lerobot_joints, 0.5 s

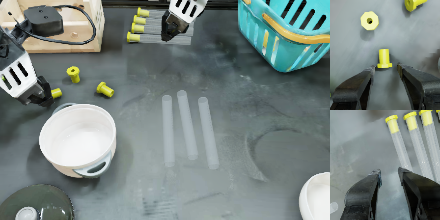R joints -30 20 11 8 31 -16, 236 -13 58, 17 44 -88, 94 -33 2, 24. L joints 12 -11 60 22 24 -46, 86 222 21, 21 -28 -94, -78 -63 1, 34. Camera -266 1 426, 62 -2 -78, 0 -100 2
{"right_j1.pos": -30.0, "right_j2.pos": 20.1, "right_j3.pos": 11.1, "right_j4.pos": 8.2, "right_j5.pos": 30.5, "right_j6.pos": -15.8, "right_grip.pos": 37, "left_j1.pos": 12.4, "left_j2.pos": -11.1, "left_j3.pos": 59.7, "left_j4.pos": 22.3, "left_j5.pos": 24.1, "left_j6.pos": -46.3, "left_grip.pos": 52}

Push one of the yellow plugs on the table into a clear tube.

{"right_j1.pos": -21.2, "right_j2.pos": 13.7, "right_j3.pos": 16.2, "right_j4.pos": -4.9, "right_j5.pos": 36.7, "right_j6.pos": 24.1, "right_grip.pos": 36, "left_j1.pos": 13.0, "left_j2.pos": -10.4, "left_j3.pos": 59.3, "left_j4.pos": 22.1, "left_j5.pos": 24.1, "left_j6.pos": -45.5, "left_grip.pos": 50}
